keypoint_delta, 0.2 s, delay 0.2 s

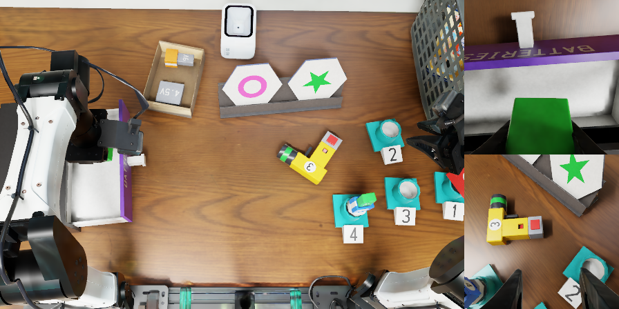R 367 682 279, -59 67 45, 62 1 79, 37. L -254 743 264, -2 100 -2, 2 -2 -100, 33. Camera 900, 2 94 33, 100 -2 0

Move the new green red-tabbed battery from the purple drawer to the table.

R500500500497500496503500504 L567492469497502537502500472
